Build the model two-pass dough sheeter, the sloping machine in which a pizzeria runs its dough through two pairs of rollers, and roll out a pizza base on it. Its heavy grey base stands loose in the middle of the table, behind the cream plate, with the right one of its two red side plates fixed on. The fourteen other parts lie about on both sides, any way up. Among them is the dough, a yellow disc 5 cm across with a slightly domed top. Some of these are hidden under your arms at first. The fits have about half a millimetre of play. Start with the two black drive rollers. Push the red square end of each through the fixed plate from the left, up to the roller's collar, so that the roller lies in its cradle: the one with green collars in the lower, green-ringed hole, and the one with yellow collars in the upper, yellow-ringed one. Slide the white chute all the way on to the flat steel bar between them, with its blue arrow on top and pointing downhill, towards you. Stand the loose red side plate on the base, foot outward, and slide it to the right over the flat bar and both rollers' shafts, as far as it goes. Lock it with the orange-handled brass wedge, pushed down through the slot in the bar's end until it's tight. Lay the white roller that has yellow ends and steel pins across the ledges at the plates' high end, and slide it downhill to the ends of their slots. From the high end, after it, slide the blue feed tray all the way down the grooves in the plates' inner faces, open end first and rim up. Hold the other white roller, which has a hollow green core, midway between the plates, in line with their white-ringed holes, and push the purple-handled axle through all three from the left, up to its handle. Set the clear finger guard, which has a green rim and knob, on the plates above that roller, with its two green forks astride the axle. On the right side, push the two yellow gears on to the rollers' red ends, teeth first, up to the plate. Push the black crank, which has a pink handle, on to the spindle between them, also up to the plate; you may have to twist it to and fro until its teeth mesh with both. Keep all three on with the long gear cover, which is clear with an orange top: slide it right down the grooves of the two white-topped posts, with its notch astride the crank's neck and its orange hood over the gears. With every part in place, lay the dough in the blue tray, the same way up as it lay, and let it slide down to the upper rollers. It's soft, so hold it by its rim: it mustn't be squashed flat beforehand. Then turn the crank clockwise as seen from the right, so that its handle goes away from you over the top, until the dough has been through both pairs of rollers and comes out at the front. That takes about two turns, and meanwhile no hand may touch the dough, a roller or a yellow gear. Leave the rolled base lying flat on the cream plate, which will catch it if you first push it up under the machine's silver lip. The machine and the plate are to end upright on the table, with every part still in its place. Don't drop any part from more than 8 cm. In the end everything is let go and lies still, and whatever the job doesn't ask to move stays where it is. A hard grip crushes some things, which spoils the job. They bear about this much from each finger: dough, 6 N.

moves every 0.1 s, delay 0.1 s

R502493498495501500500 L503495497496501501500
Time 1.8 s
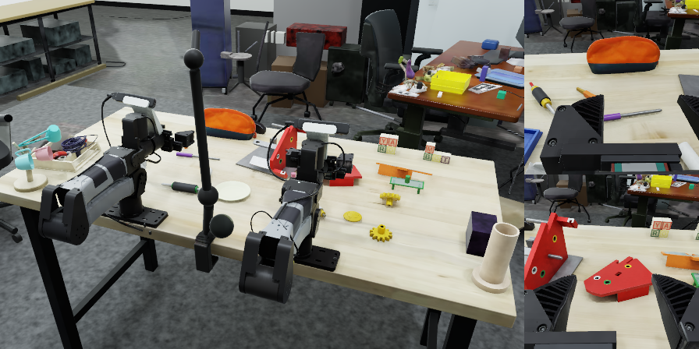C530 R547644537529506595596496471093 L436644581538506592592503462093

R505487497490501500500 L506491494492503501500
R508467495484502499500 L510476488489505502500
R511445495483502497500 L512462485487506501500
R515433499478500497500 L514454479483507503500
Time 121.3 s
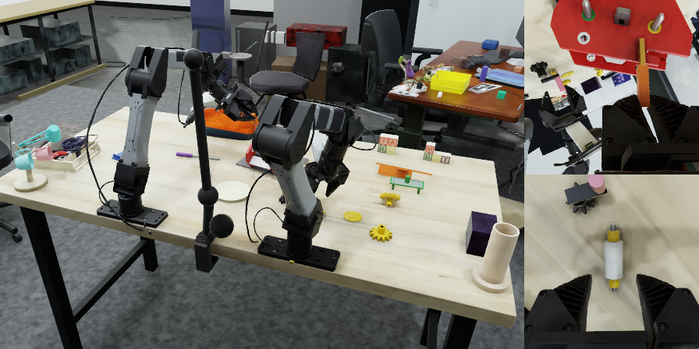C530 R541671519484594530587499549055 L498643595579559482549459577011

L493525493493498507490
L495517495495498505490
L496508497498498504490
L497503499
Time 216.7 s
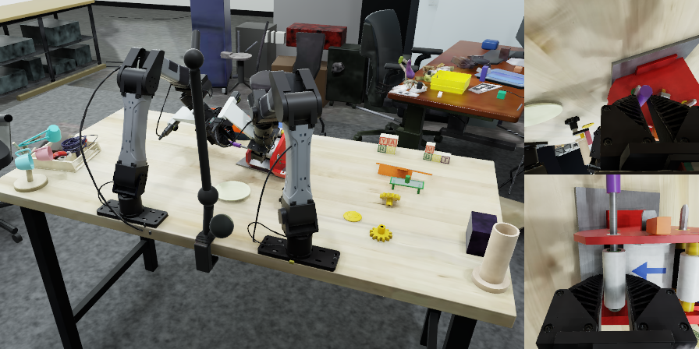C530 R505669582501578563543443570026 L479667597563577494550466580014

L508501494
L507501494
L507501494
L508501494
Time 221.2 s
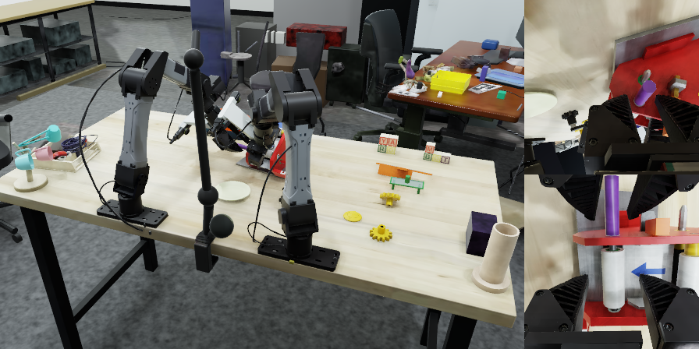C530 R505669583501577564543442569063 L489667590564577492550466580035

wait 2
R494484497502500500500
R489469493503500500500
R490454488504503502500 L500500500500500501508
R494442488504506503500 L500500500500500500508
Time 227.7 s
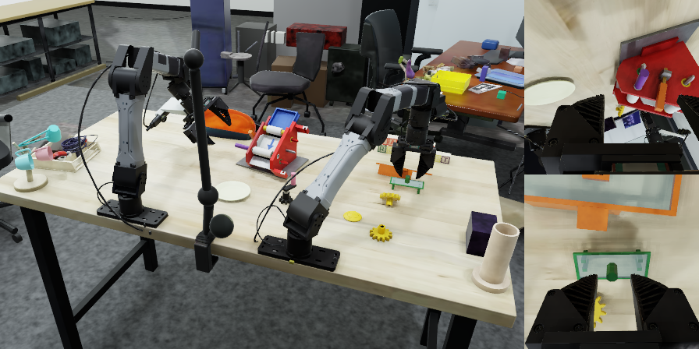C530 R615675550501600501594500467040 L469657594564577492550466579092

R496503496
R498497498
R498496498
R499496498
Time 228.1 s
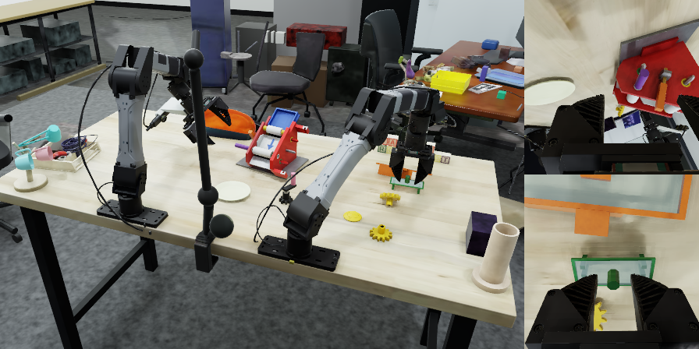C530 R615677550500600500594500467040 L469657594564577492550466579092

R499496498
R499495498
R499495498
R499495499
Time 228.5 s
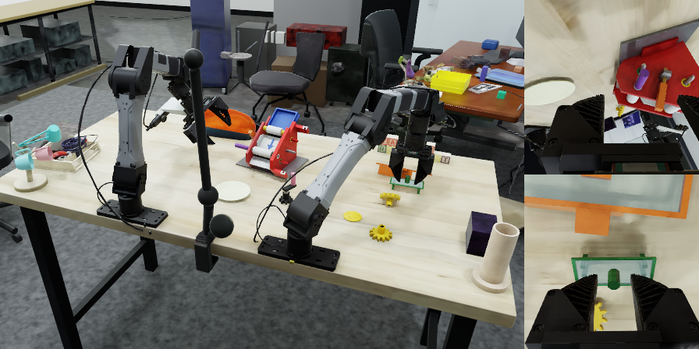C530 R614677549500600500594500467040 L469657594564577492550466579092

R500495500
R501496500
R502497500
hold
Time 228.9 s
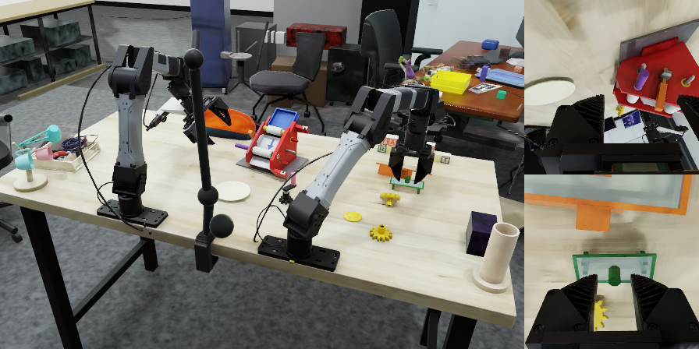C530 R614676549500600500594500466040 L469657594564577492550466579092

hold
hold
R500500501500500500460
R500500501500500500460
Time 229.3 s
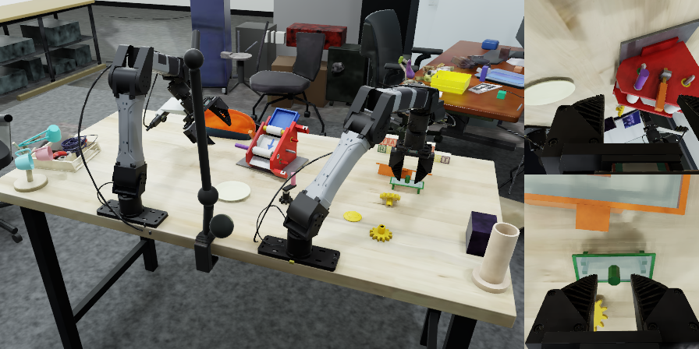C530 R614676549501600500594500466016 L469657594564577492550466579092

R500500500500500500485
R501500500500500500488
R500500500500500500488
R500500501500500500488
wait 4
R497488502
R493476504499499499490
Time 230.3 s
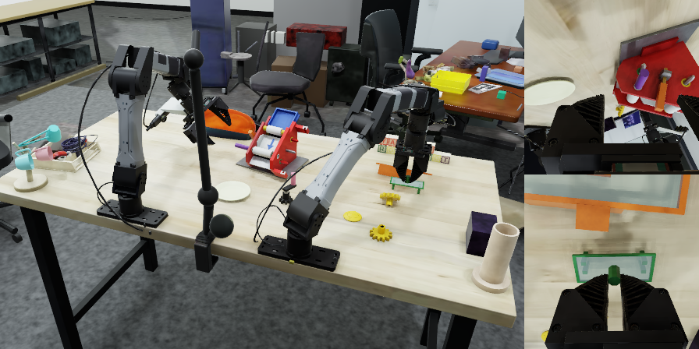C530 R614675549500600500594500466013 L469657594564577492550466579092

R485468505
R477468507499499497490
R461468508499500495490
R451464511500502491490
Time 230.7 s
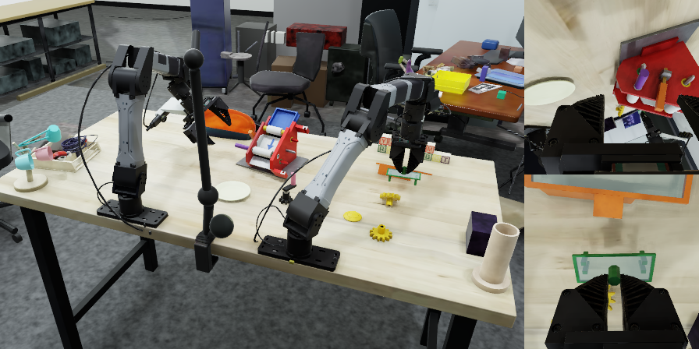C530 R608666550502600498594497467013 L469657594564577492550466579092

R438467510501503488490
R433474509502505487490
R429482505502507488490
R430487503503508488490
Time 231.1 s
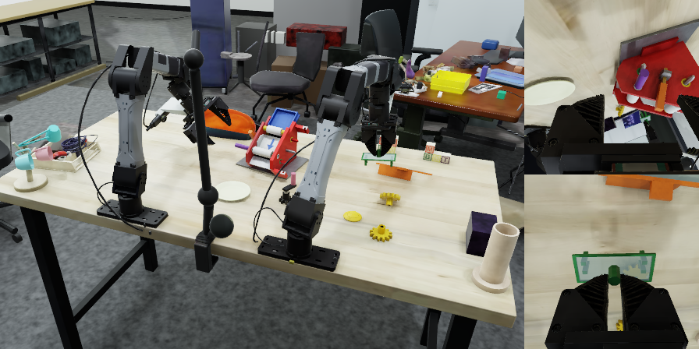C530 R585654556516599502594486468013 L469657594564577492550466579092

R432490503505509489490
R432490503508510489490
R433491504511510489490
R434491504512511490490
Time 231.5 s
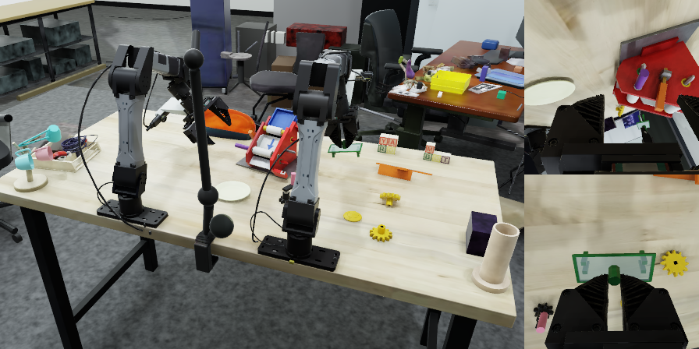C530 R559649559527596511591478465013 L469657594564577492550466579092

R435492503514511492490
R436493505515511493490
R436494505517511495490
R436494506518511496490
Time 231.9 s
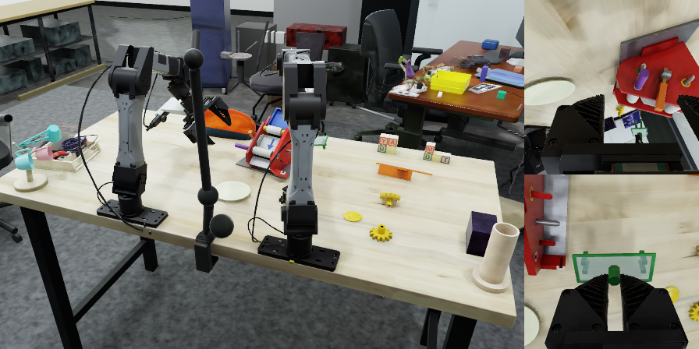C530 R533645562533591526589479460013 L469657594564577492550466579092

R439496507518511498490
R441498510518511499490
R450502510516510501490
R455506511514510501490
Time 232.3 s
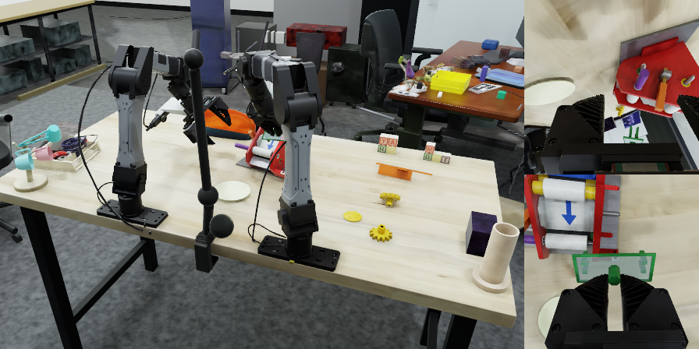C530 R509642565532585542588490454014 L469657594564577492550466579092

R465512512510509500490
R469516514508507499490
R485518516505506499490
R499520517503505498490
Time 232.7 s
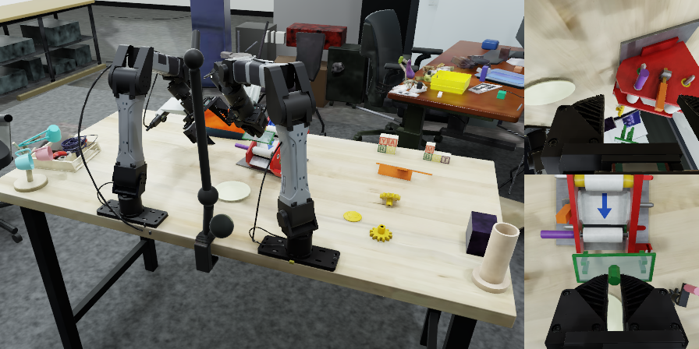C530 R498645567531582548586497449014 L469657594564577492550466579092

R507522516500504497490
R510527513497503496490
R513530509496503495490
R512530507495502496490
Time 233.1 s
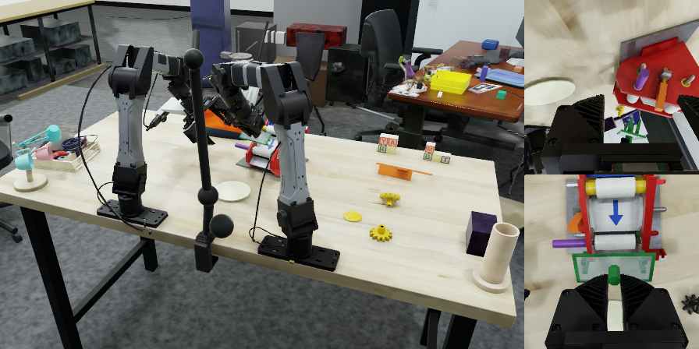C530 R498647572531581550584501446014 L469657594564577492550466579092

R510528503495501495490
R509527502494500495490
R507525500494499495490
R506522499495499496490
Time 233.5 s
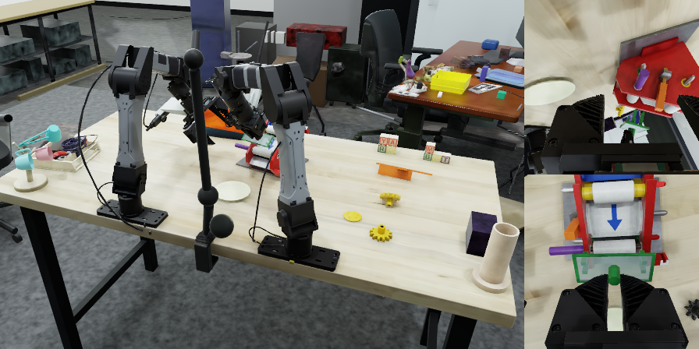C530 R499650574532581549584501445014 L469657594564577492550466579092

R506521499495499496490
R506520498495500496490
R505519498495500496490
R505516498496500497490
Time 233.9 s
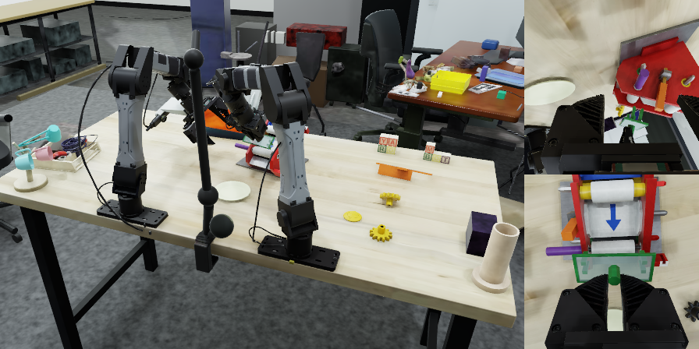C530 R500652573533582548584499445014 L469657594564577492550466579092

R503510499497500498490
R502504500
hold
hold
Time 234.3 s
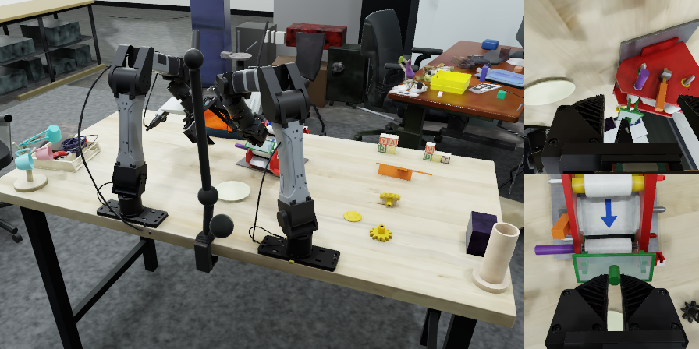C530 R500655573534582546584496445014 L469657594564577492550466579092

hold
hold
L504507504500500500473
L508514507500500500473
L512521509500500500460
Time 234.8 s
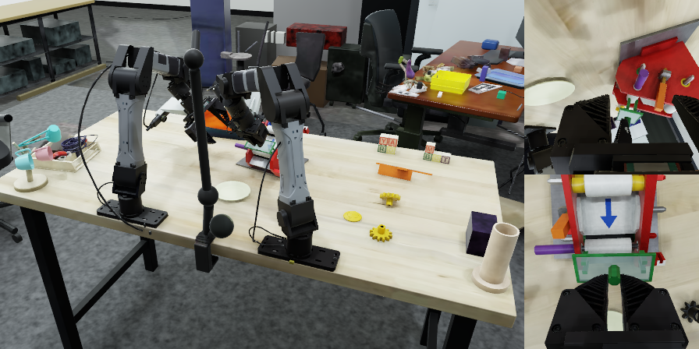C530 R500655573534582545584495445014 L470657595564576495550464579066

L514526506497500501471
L512524501496500501485
L511520500496500501475
L511517500497500501476
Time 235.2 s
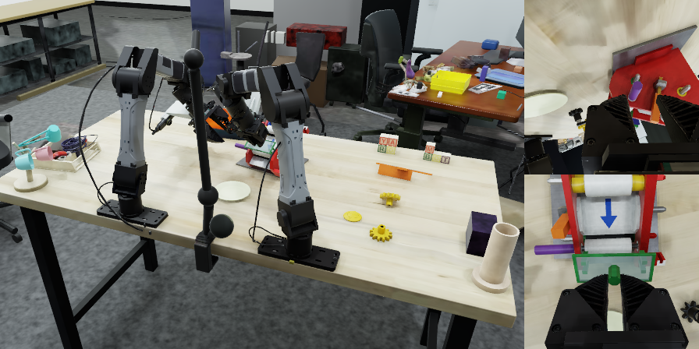C530 R500655573534582545584495445014 L474662597565576494550464579026

L511517500497500501488
L509515499497500501500
L508514498497500501485
L508513497498500501485
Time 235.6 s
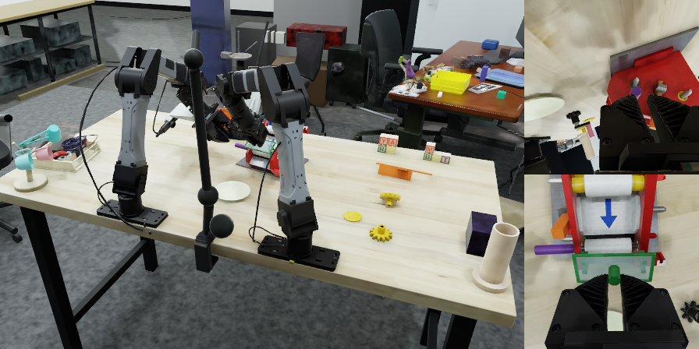C530 R500655573534582545584495445014 L476664598565576494550464579002

L509513497
L508513496497500502500
L508512496497500502500
L506512497497500502500
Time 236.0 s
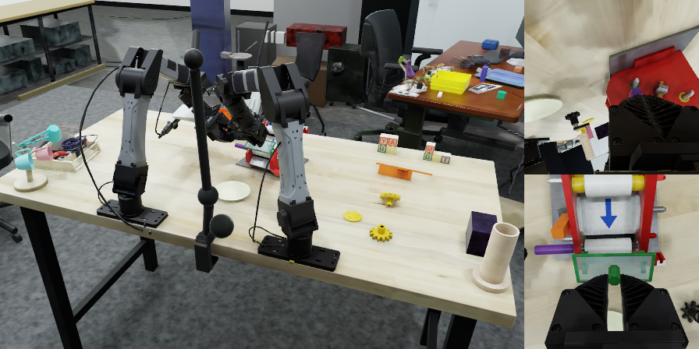C530 R500655573534582545584495445014 L478665597565576494550464579000

L504511498
L502510499
L502510500
L502510500
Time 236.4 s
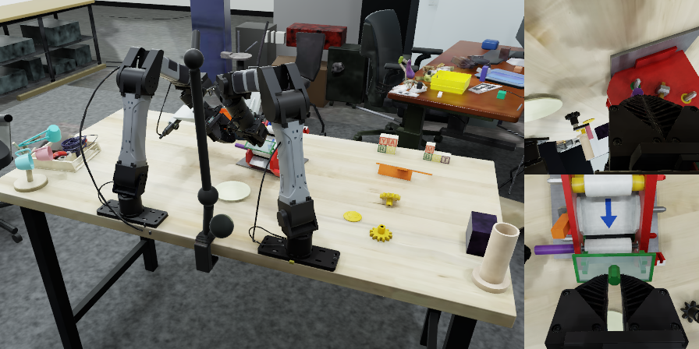C530 R500655573534582545584495445014 L479665597564576493550465579000

L502508500
L502503499
hold
hold
